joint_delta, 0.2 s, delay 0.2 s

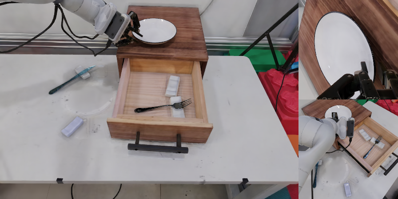R joints -126 -49 324 -93 -75 -45 -69, 719 105 174, 64 -30 -71, -64 31 -71, 24. Camera 113 -214 622, 59 25 -77, 41 -91 1

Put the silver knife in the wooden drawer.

R503515528534571446393501
